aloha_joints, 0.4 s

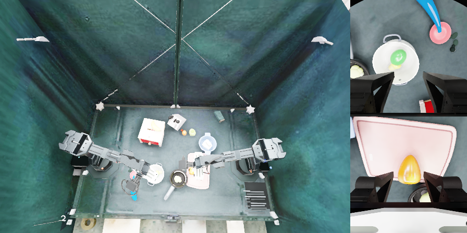R joints 5 -1 24 0 66 7, -45 -136 88, 0 2 -100, -100 0 0, 54. L joints -16 -7 16 1 80 102, -84 155 153, 2 -2 -100, 48 88 -1, 45. Camera -239 21 1207, 43 -1 -90, 3 -100 3
[-0.278, -0.114, 0.283, 0.020, 1.398, 1.787, 0.81, 0.093, -0.010, 0.412, 0.004, 1.160, 0.127, 0.99]

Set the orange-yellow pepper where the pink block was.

[-0.300, -0.115, 0.287, 0.002, 1.396, 1.785, 0.80, 0.098, 0.007, 0.417, 0.006, 1.159, 0.134, 1.00]
